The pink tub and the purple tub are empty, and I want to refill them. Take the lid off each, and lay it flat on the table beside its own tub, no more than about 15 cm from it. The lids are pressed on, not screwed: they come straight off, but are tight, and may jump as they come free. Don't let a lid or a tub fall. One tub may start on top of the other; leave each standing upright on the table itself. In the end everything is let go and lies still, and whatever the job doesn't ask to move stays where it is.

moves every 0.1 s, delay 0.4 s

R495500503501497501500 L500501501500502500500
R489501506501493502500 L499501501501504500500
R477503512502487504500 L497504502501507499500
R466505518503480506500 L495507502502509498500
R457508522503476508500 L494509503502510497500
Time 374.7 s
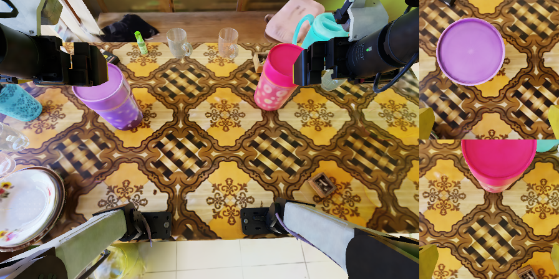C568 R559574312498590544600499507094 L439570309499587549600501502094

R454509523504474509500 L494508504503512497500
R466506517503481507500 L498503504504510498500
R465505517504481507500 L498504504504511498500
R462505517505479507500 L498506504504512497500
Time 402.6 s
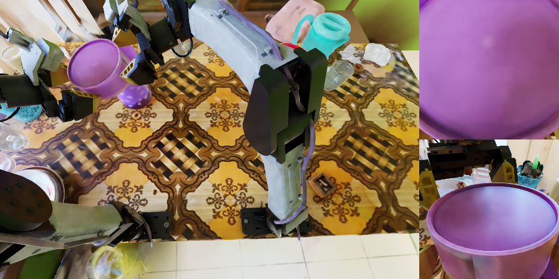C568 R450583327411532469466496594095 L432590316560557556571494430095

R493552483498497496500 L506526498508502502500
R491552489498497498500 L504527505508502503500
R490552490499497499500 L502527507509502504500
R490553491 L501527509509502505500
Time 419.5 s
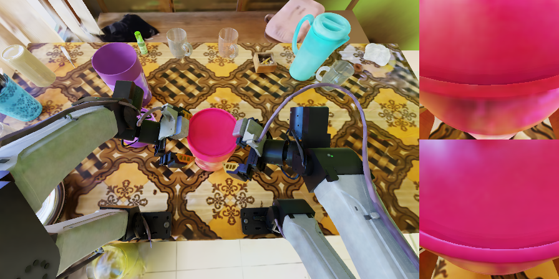C568 R517615287421554528532499595095 L493615294590545499500498400095

R501488509517483504500 L496495491487503502500
R502488512514485504500 L496495494488503502500
R501491512511487504500 L496497494490502503500
R501493509508490503500 L496499492492501503500
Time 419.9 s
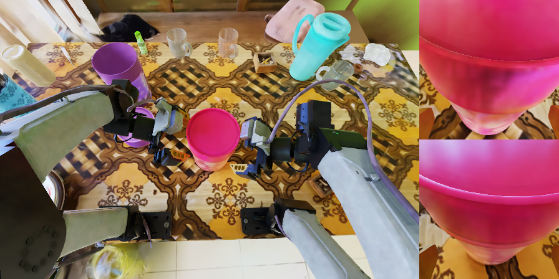C568 R520616288417552520520493598095 L490614294590544495499490400095

R500494507507493503500 L496499492493501503500
R500495505504495502500 L496500493494501503500
R500497503503497502500 L496501493495501503500
R500497503 L497502493496501503500
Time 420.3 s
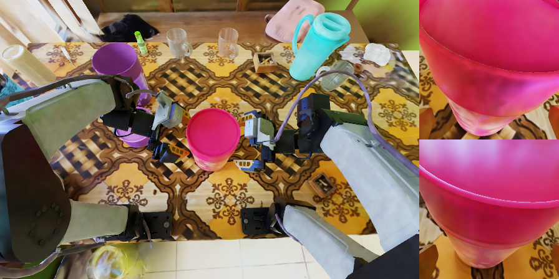C568 R521614291413548514507484598095 L490612295590543489497482402095

R500497503 L497502493497501503500
R501498504 L497502493497501503500
R501498503 L497501494497501502500
R500499502 L498501496
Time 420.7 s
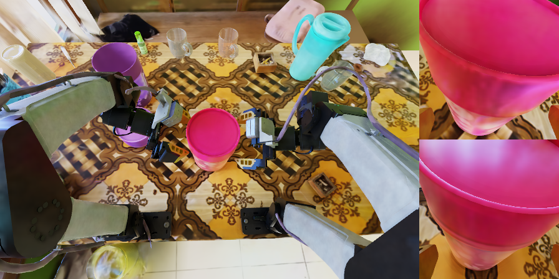C568 R521613292412546512503479598095 L490611295589543488497480402095

L498500498
hold
hold
hold
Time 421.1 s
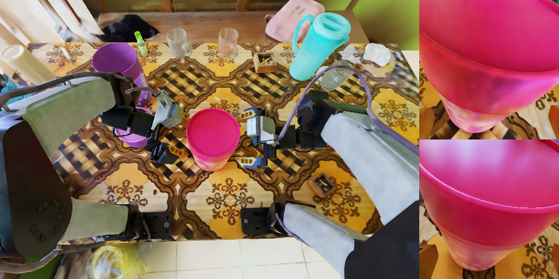C568 R521613292411545512502479598095 L490612293588545486496477403095

hold
R496498502500500503500 L504498503501498496500
R492495503501500506500 L508495504501497493500
R489495503501499509500 L512495504501497490500
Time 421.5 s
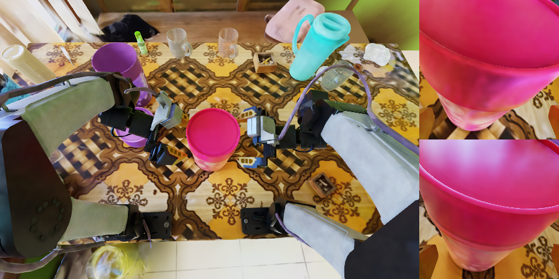C568 R521613292411545512502479598095 L489612293588545486496477403095

R486497501500498510500 L516495502500497488500
R487500498499498509500 L516496499499497488500
R488502496498498508500 L515495498499498489500
R490500495497498507500 L514492498499499490500
R491498495497498507500 L513490498499500490500
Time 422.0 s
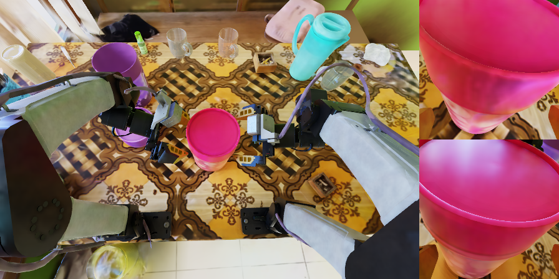C568 R519611293409540512503477597095 L490611294590543488497478402095

R490494493497497509500 L515487496499500488500
R488491490496496511500 L517483495499501486500
R485487488496495513500 L520480494498501484500
R482483486496494516500 L523476493497501481500
